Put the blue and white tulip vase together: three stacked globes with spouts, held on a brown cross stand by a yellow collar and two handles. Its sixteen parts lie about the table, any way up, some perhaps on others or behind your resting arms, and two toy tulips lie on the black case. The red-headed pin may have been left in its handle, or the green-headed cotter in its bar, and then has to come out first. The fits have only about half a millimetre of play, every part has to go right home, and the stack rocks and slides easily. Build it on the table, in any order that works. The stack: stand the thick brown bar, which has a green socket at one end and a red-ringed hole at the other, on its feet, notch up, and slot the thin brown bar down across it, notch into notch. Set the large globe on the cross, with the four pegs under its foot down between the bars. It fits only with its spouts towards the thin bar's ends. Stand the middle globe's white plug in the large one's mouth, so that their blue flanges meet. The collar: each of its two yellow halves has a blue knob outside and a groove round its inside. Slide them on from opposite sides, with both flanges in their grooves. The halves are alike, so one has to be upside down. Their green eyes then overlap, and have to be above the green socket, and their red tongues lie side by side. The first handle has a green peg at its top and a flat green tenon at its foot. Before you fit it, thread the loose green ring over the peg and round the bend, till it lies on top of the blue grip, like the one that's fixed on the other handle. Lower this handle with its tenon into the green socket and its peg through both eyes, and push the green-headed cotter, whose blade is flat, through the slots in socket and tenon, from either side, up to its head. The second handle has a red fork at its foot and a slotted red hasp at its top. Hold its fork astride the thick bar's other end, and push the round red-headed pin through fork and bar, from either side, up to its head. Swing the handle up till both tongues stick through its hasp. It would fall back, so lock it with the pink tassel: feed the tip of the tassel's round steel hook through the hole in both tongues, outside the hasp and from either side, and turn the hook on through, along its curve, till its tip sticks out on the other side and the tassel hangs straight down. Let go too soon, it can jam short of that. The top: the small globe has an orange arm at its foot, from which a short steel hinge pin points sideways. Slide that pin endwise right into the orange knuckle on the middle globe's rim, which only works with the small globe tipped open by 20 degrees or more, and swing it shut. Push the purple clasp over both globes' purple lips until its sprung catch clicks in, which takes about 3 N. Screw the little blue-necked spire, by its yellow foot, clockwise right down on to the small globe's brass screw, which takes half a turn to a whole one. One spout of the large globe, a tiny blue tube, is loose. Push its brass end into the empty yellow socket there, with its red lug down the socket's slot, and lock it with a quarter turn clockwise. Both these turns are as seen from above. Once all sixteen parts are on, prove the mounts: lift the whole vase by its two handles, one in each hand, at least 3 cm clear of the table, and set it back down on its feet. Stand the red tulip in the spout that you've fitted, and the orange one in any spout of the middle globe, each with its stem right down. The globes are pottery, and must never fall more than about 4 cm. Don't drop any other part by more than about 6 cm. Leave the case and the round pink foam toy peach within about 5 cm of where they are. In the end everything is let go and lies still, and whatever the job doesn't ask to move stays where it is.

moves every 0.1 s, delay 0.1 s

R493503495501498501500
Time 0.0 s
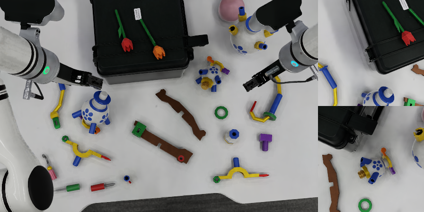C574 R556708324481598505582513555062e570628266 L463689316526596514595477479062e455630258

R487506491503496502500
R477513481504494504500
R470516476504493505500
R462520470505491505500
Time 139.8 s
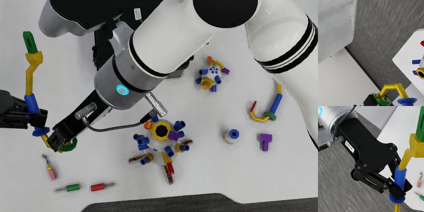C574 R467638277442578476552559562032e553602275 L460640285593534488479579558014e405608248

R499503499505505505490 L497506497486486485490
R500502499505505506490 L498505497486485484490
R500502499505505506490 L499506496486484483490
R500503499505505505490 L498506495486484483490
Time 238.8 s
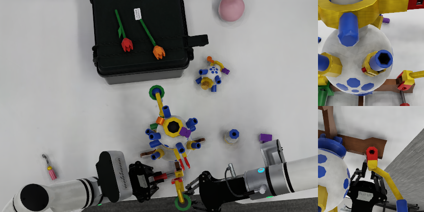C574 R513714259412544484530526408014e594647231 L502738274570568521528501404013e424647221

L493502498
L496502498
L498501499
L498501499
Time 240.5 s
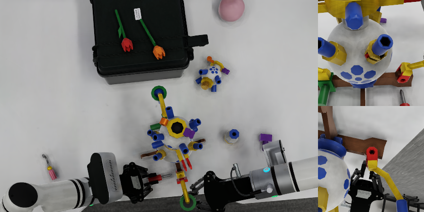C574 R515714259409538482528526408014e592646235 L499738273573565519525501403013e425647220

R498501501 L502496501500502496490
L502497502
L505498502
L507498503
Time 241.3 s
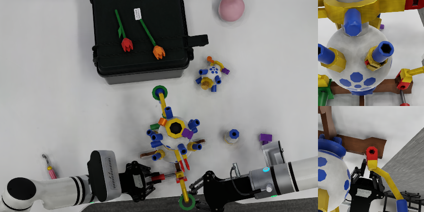C574 R514714259409537483528525407014e591646237 L501738273576563518523500403013e427648222

L512495502
L514494502
L515494502
L516493502
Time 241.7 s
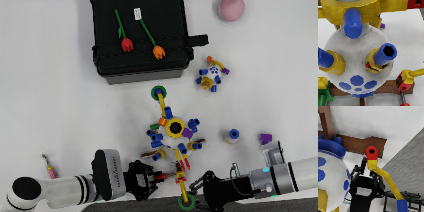C574 R514714259409537483528525407014e591646236 L502738274575564518523500403013e428648223

L516493502
L517493502
L516493501
L514492500
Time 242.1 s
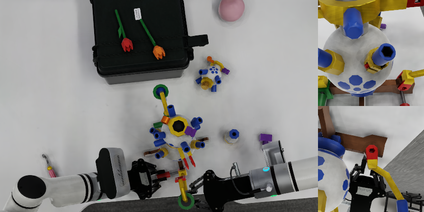C574 R514714260408537483527525407014e591646236 L504739275574564518523501403013e429648224

L513492500
L512492500
L512492500
L513492500
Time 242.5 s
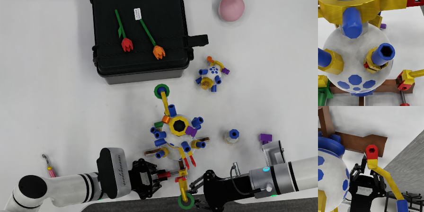C574 R514714260408537483527525407014e591646236 L504739275574564518523501403013e429648224

L512491500
L512491500500500497490
L512491500501500497490
L512491500501501497490
L512491500500501497490e500499505
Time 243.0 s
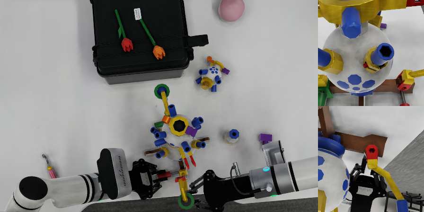C574 R514714260408537483527525407014e591646236 L504739275574564519524501403013e429648223

L512491500500501497490
L512491500500501497490
L512491500500501497490
L512491500501501497490
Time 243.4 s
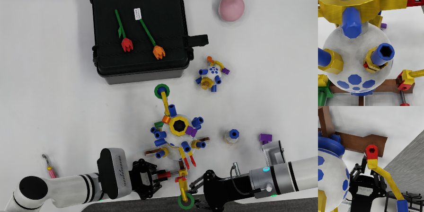C574 R514714260408537483527525407014e591646236 L504739275574565519524501403013e428648224

L506496500500501498490
L499501499499500500490
L497501499
L495500499
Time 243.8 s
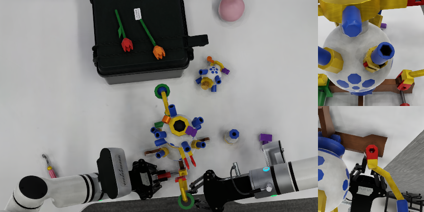C574 R514714260408537483527525407014e591646236 L504739274574564518524500403013e428648224

L493500499
L493500500
L496499500
L498499501
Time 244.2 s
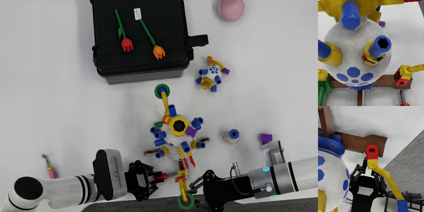C574 R514714260408537483527525407014e590646237 L502739274574565518524500403013e427647224

hold
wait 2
R504500501499500504490 L500497501501501499490
R507498501499501506490 L500495500501502498490
R502498502498502504490 L500497500
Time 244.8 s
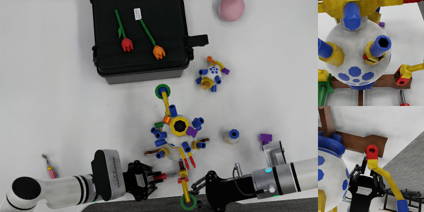C574 R515714260407534483527526407014e588646240 L501738274575564518523501403013e427647224

R500499501e487495517
R499499502e492497510
R499499502e494498507
R499499502e496498505
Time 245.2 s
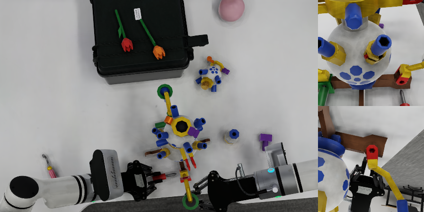C574 R516714260407532483525526407014e584644245 L501738274575563517522500402013e427647224

R499499502
R500499502
hold
R500499502
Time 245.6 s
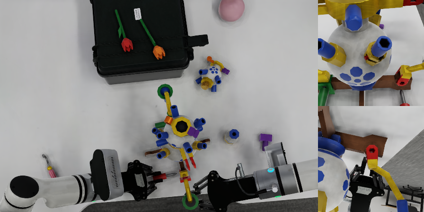C574 R516714260407532483525526407014e583644246 L501738274576563517522500402013e427647224

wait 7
L499500500
hold
hold
hold
hold
hold
R501499500500501501490 L500496500500501502490
L500496500
hold
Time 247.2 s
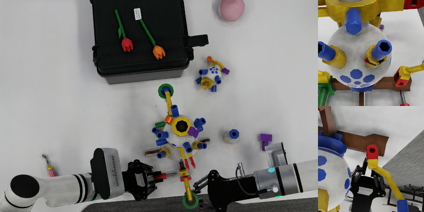C574 R516714260406531485524526407014e583644246 L502737274575564517522500402013e426647224

L499502499
hold
hold
hold
L500501500
L500500500
L499500500
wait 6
R501501500501501495506
R501501500502502490500
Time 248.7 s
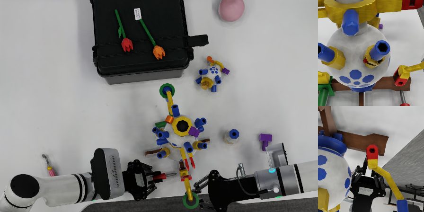C574 R516713260406531484524525406014e585644244 L501737274575564517521501402013e425646224

R503502499505504487500e542505438
R505502500505505485500e533500448
R505502500505505487500
R504502500505503489500
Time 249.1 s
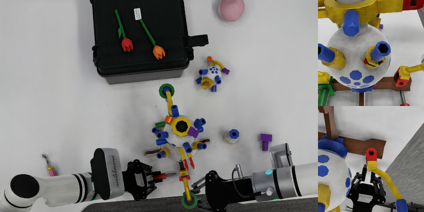C574 R516713260412545489524525406014e598646227 L501737274575564517521501402013e425646224

R503502501502502494500
R503501501
hold
hold
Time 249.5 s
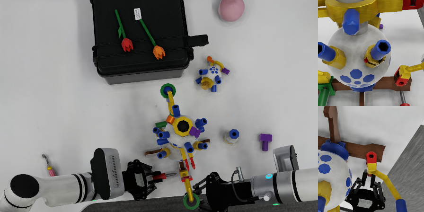C574 R516714260415552492524526406014e601645222 L501737274575564517521501402013e425646224

hold
hold
R500501501500500500490
hold
R501501501500500501490 L501499500
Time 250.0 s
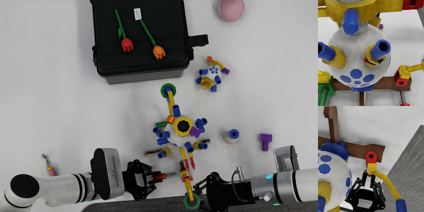C574 R516714260415552492524526406014e601645222 L501737274575564517521501402013e425646224

R502502501500500502490 L502498500500501501490
R502503501499500503490 L503498499500502502490
R501501502499500504490 L503498500501503502490
R499499502499501503490 L502499501
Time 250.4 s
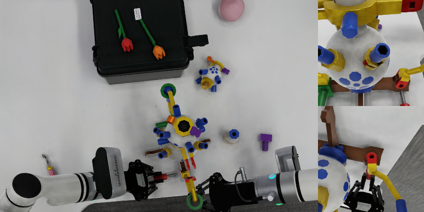C574 R518715260414550492524526406014e601645223 L502736273574565515520500402013e425646225

R498498502
R497498502
R497498502
R497498502
R498498502
R498498502
R498498501
R498498501
R498498501
R498498501
R498498501
R498498501
R499498501
hold
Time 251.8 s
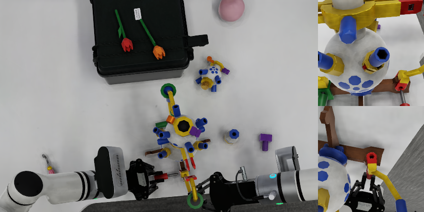C574 R518715260413548492523525406014e600646224 L502736274574566515519501402013e424646225

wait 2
R499499500 L501499501
R499498501 L502498501
L503498501
L503499501
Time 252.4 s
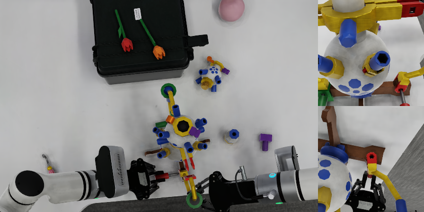C574 R517714260412548492522525406014e600646224 L503736274574566515519501402013e425646226

L502499501
hold
hold
hold
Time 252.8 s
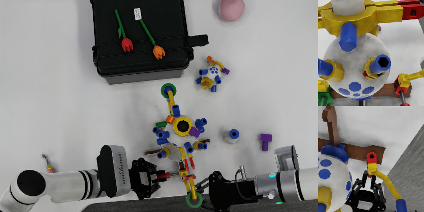C574 R517714260412548492522526406014e600646224 L504735274574566515519501402013e425646226

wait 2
R501501499 L502500500
L503500500
L505500500
L505500500
L506500500
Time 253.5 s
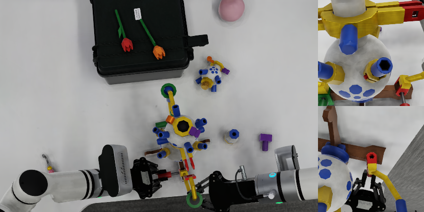C574 R517714261413548492522526406014e600646224 L505735274574566515519501402013e425646226

L505500500
L504500500
L502500500
hold
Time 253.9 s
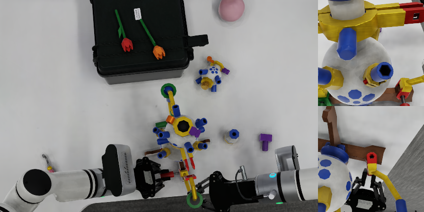C574 R518714260413548492522526406014e600646224 L506736275574566515519501402013e426646227

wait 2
L503500500
L506500501
L507500501
L506500501
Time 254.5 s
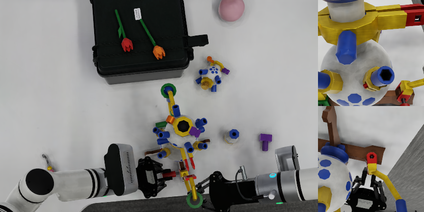C574 R518714260413548492522526406014e600646224 L507736275574566515519501402013e427646227

L506499501
L507499501
L505499500
L503499500
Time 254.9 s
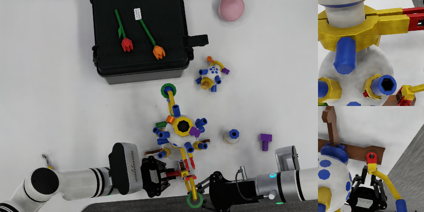C574 R518715260413548492522526406014e600646224 L509736275574566515519501402013e428646228

hold
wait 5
L501500500
L500501499
L499501499500500500514
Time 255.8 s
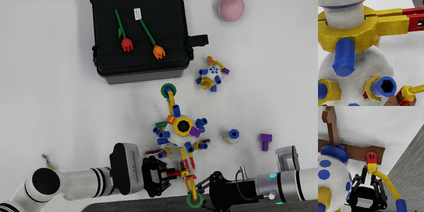C574 R518715260413548492522526406014e600646224 L510736275574566515518502402013e428646228

L499500499500500500512
L499500499500500500509
L497502499
L497503499
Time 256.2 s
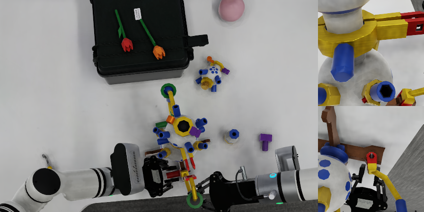C574 R518715260413548492522525406014e600646224 L510735275574565515518502402023e428646228

L497503500
L497502500
L498501500
L498501500
R500503497505500501490 L493498500
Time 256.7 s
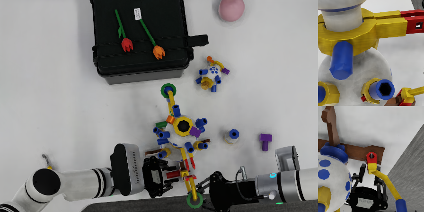C574 R518715260413548492522525406014e600646223 L510735275574566515518502402023e427646228

R501506493510500502490 L489494499
R501509490513501502490 L485491498
R501511489515501503490 L484489498
R501512489516501503490 L484485499
